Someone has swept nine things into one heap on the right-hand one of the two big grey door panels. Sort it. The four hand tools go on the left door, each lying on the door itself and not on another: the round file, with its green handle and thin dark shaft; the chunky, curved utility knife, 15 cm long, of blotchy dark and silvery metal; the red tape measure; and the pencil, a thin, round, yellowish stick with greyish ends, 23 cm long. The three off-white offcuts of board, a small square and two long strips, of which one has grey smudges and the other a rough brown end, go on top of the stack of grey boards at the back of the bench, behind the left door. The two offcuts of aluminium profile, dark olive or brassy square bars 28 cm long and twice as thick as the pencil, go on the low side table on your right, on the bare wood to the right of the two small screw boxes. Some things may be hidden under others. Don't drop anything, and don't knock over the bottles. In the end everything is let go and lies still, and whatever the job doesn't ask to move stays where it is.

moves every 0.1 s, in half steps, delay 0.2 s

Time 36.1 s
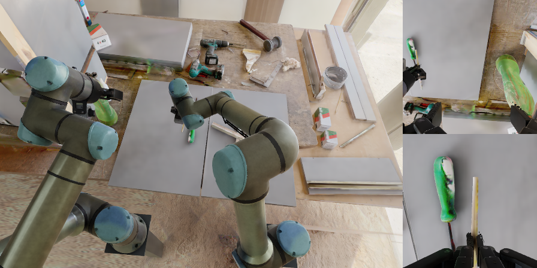C560 R486752420504597524401500516006 L424665382504586550400501506088

R496538500
R498530498
R500516498498500500518
R500508498498500500518
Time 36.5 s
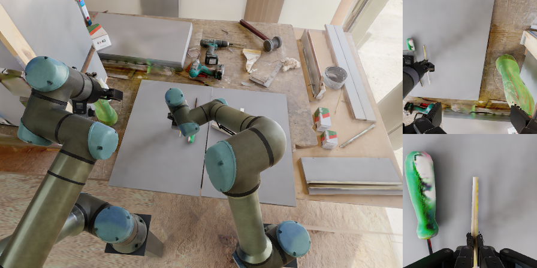C560 R482763420504597526401500512006 L424665382504586550400501506088

R500504498500500500518
R500502500500500500506
hold
hold
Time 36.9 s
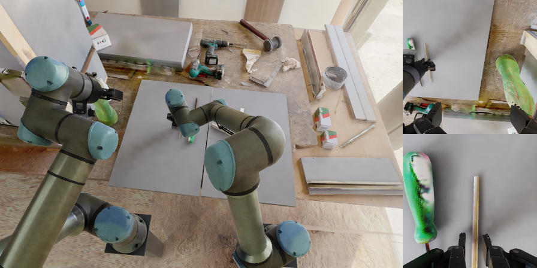C560 R482764420503597526401500512024 L424665382504586550400501506088

hold
hold
R504472500
R506442500
R528400499496504498540
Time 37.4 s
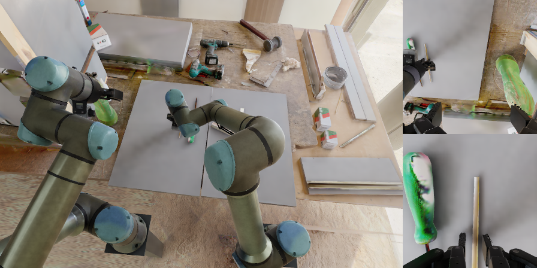C560 R482764420504597525401501512024 L424665382504586550400501506088

R546380498492506498540
R588384496488508499540
R612402493486508499540
R640436491484510497536
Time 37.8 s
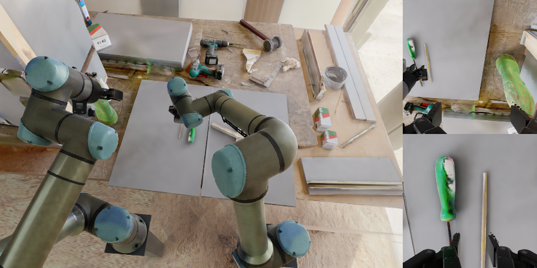C560 R488747420505598521401502514045 L424665382504586550400501506088

R646456489484510497523
R654480489484508497510
R654490489484508497500
R654498489484508497500
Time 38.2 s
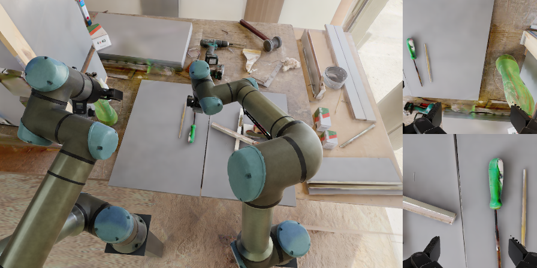C560 R513736418508599511402505520088 L424665382504586550400501506088

R654498489484510499500
R656502487484508499500
R656506487484508499500
R654516487484508499500
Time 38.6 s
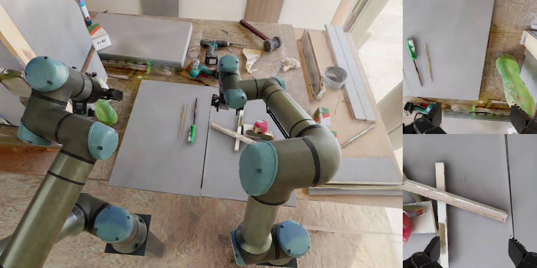C560 R542735416510600500404509525087 L424665382504586550400501506088

R652522487484508499500
R635544486486508499500
R619562486486506499500
R576566488490504498500
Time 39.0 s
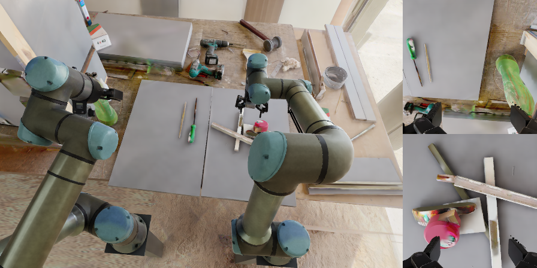C560 R570738414510599490405513528087 L424665382504586550400501506088

R542560492494502498500
R512536495
R506516498
hold
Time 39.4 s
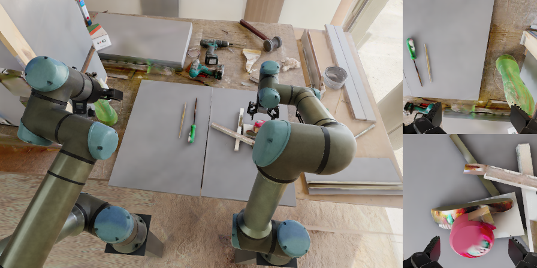C560 R583749413511598484406515530087 L424665382504586550400501506088

hold
R502506498
R502512496
R502518496
R502518496498500500500
R502518498
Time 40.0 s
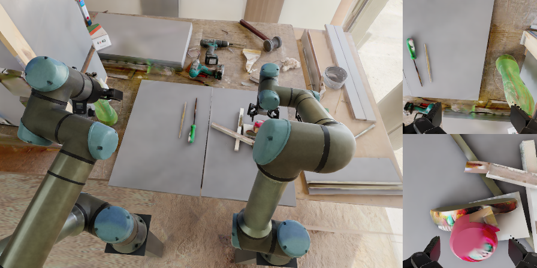C560 R583752412511598484406515530087 L424665382504586550400501506088

R502516498496500500500
R502516498
R502518496
R504516498
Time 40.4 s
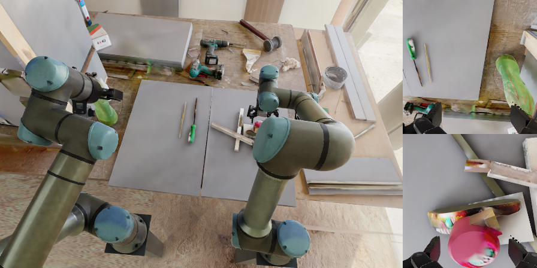C560 R584755411511598482406516530087 L424665382504586550400501506088

R504518498
R502514498
R500514498
R500508498500500500460
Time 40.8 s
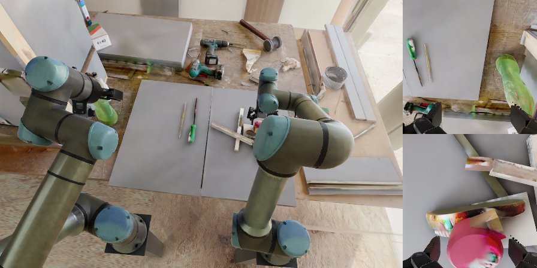C560 R584758411511598482406516530087 L424665382504586550400501506088

R500504500500500500460
R500500500500500500460
R500500500500500500460
R500500500500500500460
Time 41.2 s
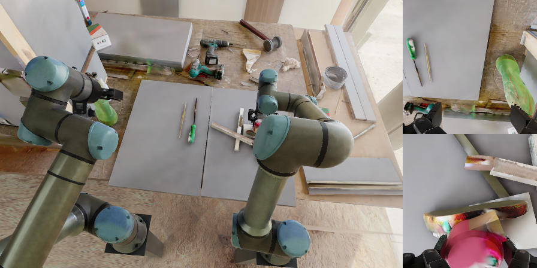C560 R584759411511598482406516530072 L424665382504586550400501506088

R500500500500500500460
R500484500
R500468500
R496434498
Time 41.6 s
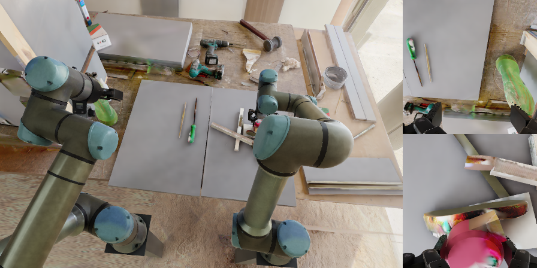C560 R584759411511598482406516530072 L424665382504586550400501506088

R490412496504500500490
R447406478510502500490
R410418462514502501490
R373454444516502501490
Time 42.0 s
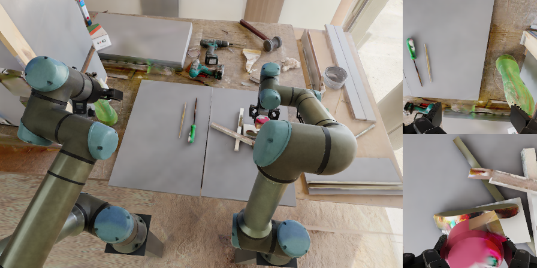C560 R583747410511598483406516530072 L424665382504586550400501506088

R365480440518502501490
R357500439518502501490
R359498439518502501490
R359500439518502501490
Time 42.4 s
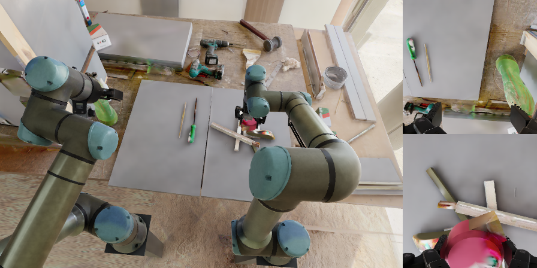C560 R561740400510599493406512533072 L424665382504586550400501506088

R359500437518502501490
R359500439518502501490
R359500439518502499490
R361506438518502499490
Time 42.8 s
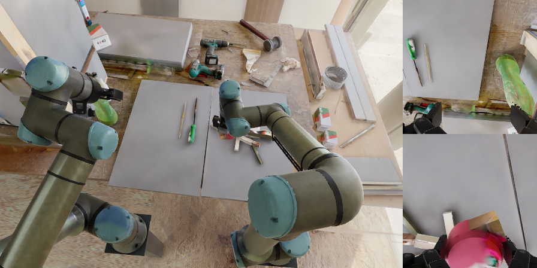C560 R535740389509599504407507535072 L424665382504586550400501506088

R361514438518502499490
R367540440516502501490
R371558442516502501490
R406580456514500499490
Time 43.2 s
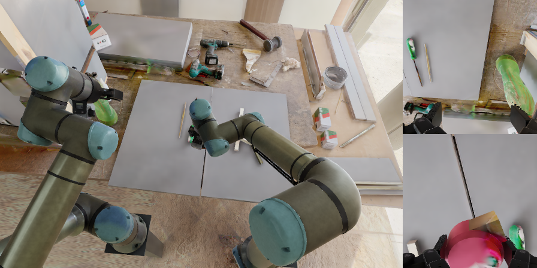C560 R509742377510598515407504537072 L424665382504586550400501506088

R432588469512500499490
R469576485506500500490
R482558491
R496534498
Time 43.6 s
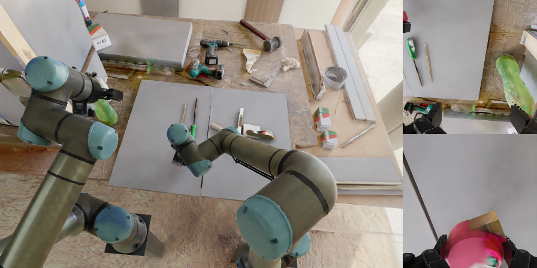C560 R492756370510597523407500537072 L424665382504586550400501506088

R496526498
R500512500500500500516
R500506500500500500516
R500500498502500500516
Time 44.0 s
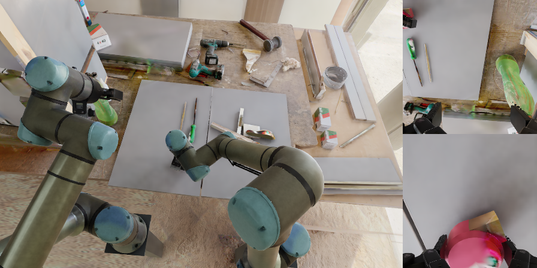C560 R491762370510597523407500538072 L424665382504586550400501506088

R500500500502500500511
hold
hold
hold
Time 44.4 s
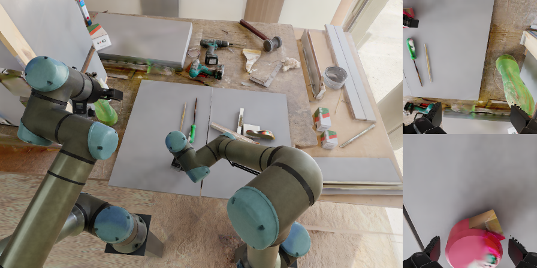C560 R491763369510597524407500538087 L424665382504586550400501506088

R504472502
R508444502
R539410512496516502478
R565400521494532504478
R604412537490548506480
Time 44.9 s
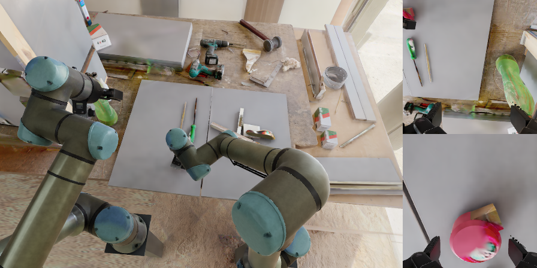C560 R492757370510597524408500538087 L424665382504586550400501506088

R620434542490550506500
R638462548490554508500
R640474548490554508500
R644490547490554510500
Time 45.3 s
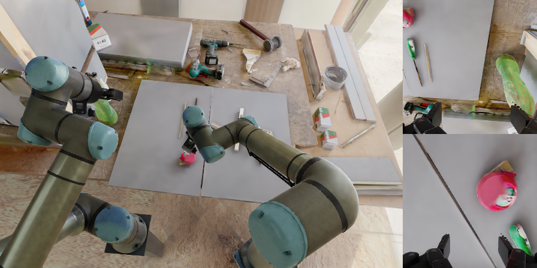C560 R511742376512598514422500563066 L424665382504586550400501506088

R644496547490552510500
R644498547495552512500
R644500547495554512500
R644502547497554512500
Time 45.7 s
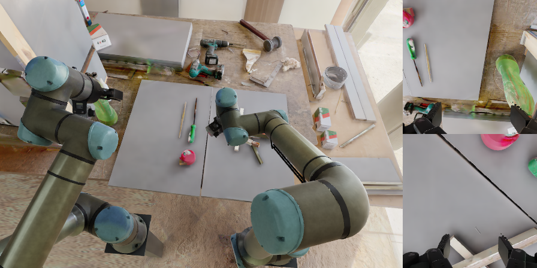C560 R538740385509599505448500585066 L424665382504586550400501506088

R644504549497554512500
R642514549497552514500
R640522549497552514500
R624544542499550514500
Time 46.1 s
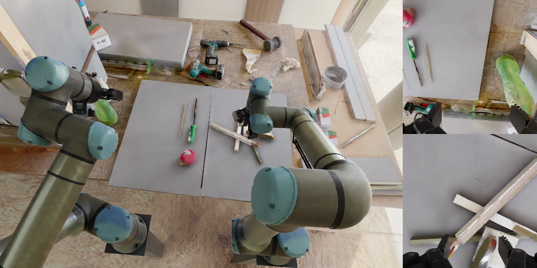C560 R564741394502600500480500598066 L424665382504586550400501506088

R610560539501548512500
R567566525500532508500
R535562512500516504500
R506538502
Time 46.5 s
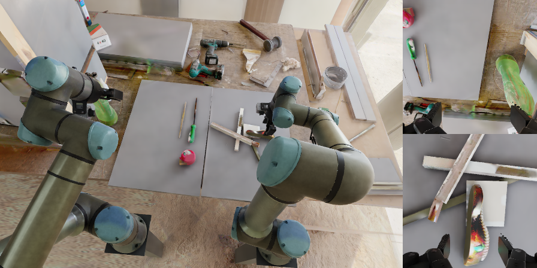C560 R587749402493600501511500599066 L424665382504586550400501506088

R504518500
hold
hold
hold
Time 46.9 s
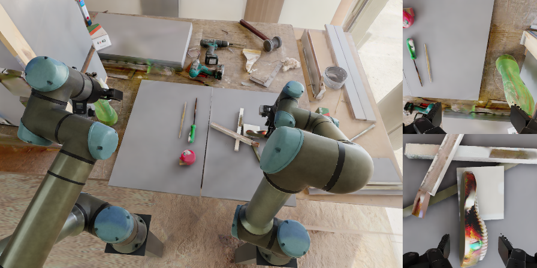C560 R589755403492600501515500599066 L424665382504586550400501506088

hold
R498506500
R498512500
R496516502
R496518502
R496516500
R498516500
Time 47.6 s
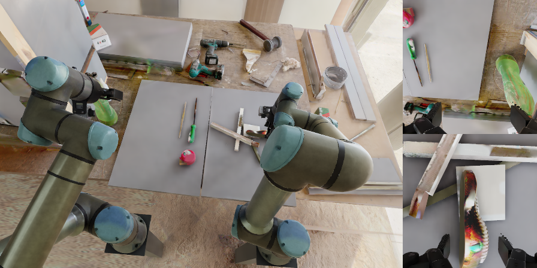C560 R589757403492600501515500599066 L424665382504586550400501506088

R498516500
R498518500
R498518500
R498518500
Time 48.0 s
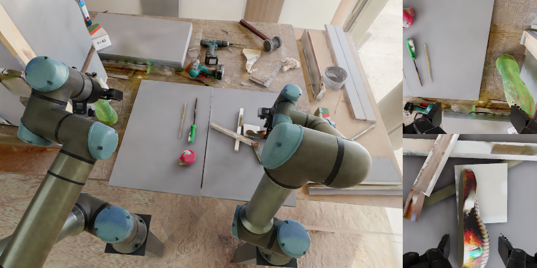C560 R589760403492600501515500599066 L424665382504586550400501506088

R498514500
R498512500
R498506500500500500460
R498504500500500500460
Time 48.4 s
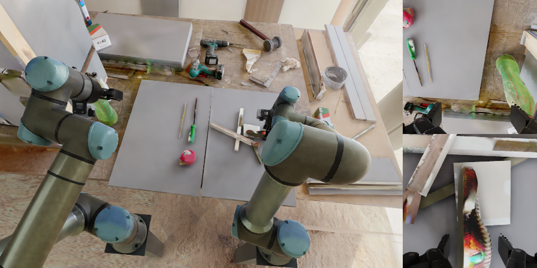C560 R589763403492600501515500599066 L424665382504586550400501506088

R500500500500500500460
R500500500500500500460
R500500500500500500460
R500500500500500500460
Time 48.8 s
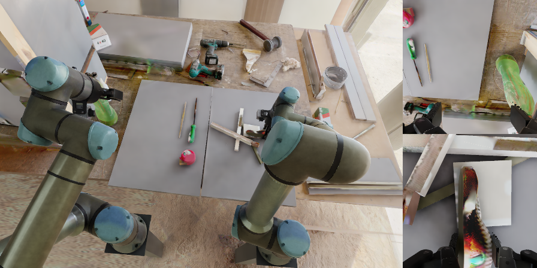C560 R588763403492600501515500599044 L424665382504586550400501506088

R500484500500500500460
R500470500
R496438498
R492420498
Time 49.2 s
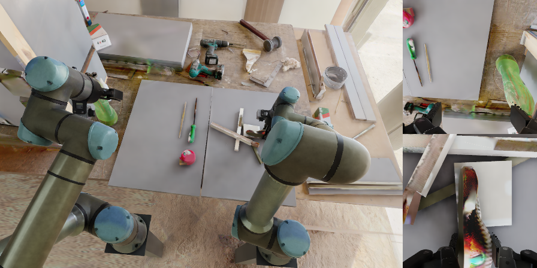C560 R588762403492600501515500599044 L424665382504586550400501506088

R459408478500500498490
R428410461500500496490
R393440439
R381472431500498494490
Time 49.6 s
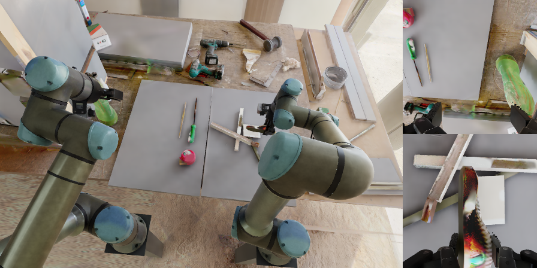C560 R584749401492600501515501599043 L424665382504586550400501506088

R370496426
R372494428500498494490
R372494428
R372494428500500494490
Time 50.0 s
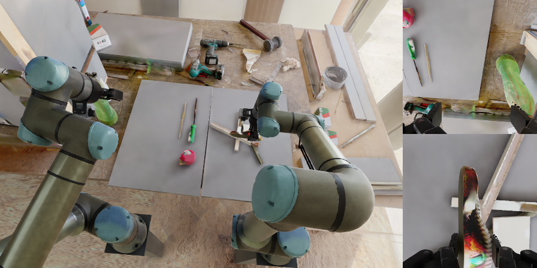C560 R562743388496600500514501599043 L424665382504586550400501506088

R372496428
R372496426500500494490
R372496426
R372496426500498494490
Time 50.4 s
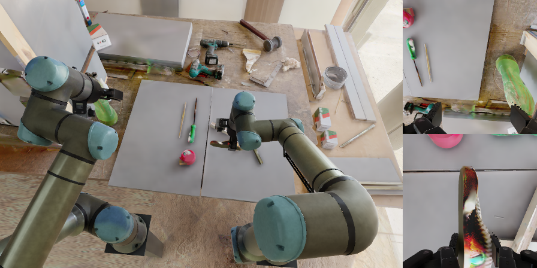C560 R538743375498600500514501599043 L424665382504586550400501506088

R372496428
R370496428500498494490
R372504428
R372512428500498494490
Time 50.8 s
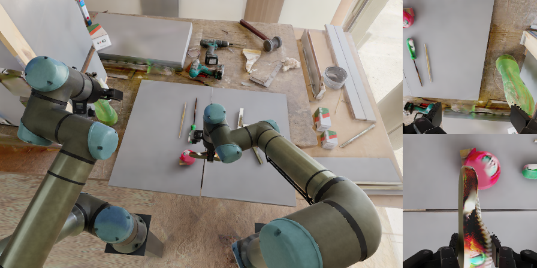C560 R514742361501600499513501599043 L424665382504586550400501506088

R381538431
R385556437500500496490
R418576454
R440582469500500496490
